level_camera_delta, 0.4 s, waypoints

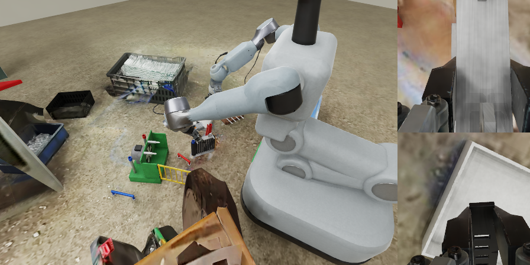R 69 933 1123, -16 99 -3, -98 -16 -11, 15. L 24 982 899, 53 82 21, 37 0 -93, 29. Camera 1090, 0 71 70, 100 0 0

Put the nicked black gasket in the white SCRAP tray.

R467510510518480493485 L500500500500500500471
